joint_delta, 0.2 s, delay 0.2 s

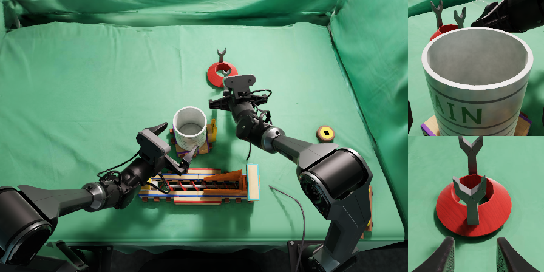R joints 30 114 -61 50 -23 -36, 469 -101 76, 83 13 -54, 13 -99 -4, 30. L joints -42 96 -25 -3 -49 5, 303 51 108, 74 -61 -27, -63 -78 1, 99. Camera 0 0 851, 38 -2 -92, -2 -100 1

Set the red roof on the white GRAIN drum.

R498529466475484494499 L500500500500500500501
